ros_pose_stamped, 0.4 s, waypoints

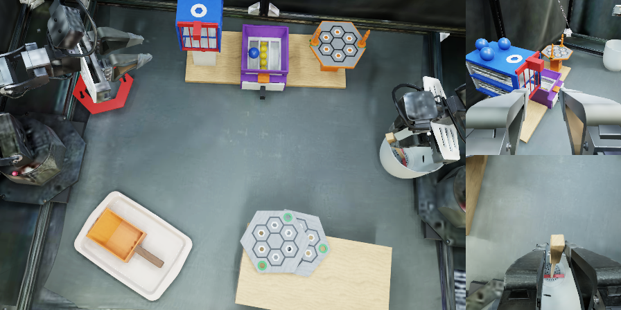R 73 -266 164, -10 50 -86, 98 19 0, 14. L 151 214 270, 49 -83 -27, -86 -51 0, 29. Camera -225 24 916, 29 2 -96, 10 -99 1
right_pose: {position: {x: 0.0729, y: -0.2657, z: 0.1644}, orientation: {x: -0.614, y: -0.745, z: -0.165, w: 0.203}}
right_gripper: {position: 0.0140}
left_pose: {position: {x: 0.1511, y: 0.2136, z: 0.2701}, orientation: {x: 0.692, y: -0.396, z: 0.524, w: 0.300}}
left_gripper: {position: 0.0292}

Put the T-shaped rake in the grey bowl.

right_pose: {position: {x: 0.0730, y: -0.2677, z: 0.1623}, orientation: {x: -0.614, y: -0.746, z: -0.165, w: 0.199}}
right_gripper: {position: 0.0000}
left_pose: {position: {x: 0.1511, y: 0.2136, z: 0.2702}, orientation: {x: 0.692, y: -0.396, z: 0.524, w: 0.301}}
left_gripper: {position: 0.0299}
